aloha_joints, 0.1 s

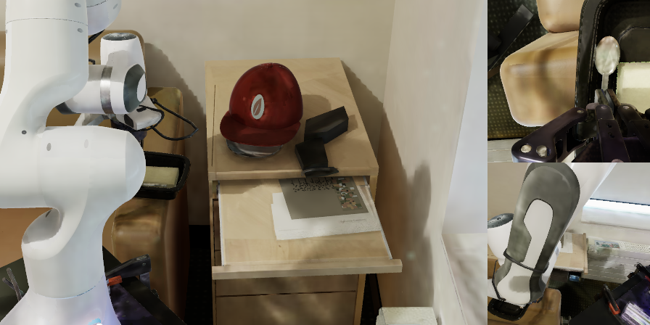R joints 52 34 -4 -126 4 159 91, 361 391 7, -1 -3 -100, 73 68 -3, 5. Camera -362 -839 994, 54 63 -56, 76 -65 0
[0.912, 0.591, -0.078, -2.199, 0.062, 2.770, 1.588, 0.06]

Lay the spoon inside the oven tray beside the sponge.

[0.898, 0.617, -0.062, -2.187, 0.078, 2.808, 1.582, 0.00]
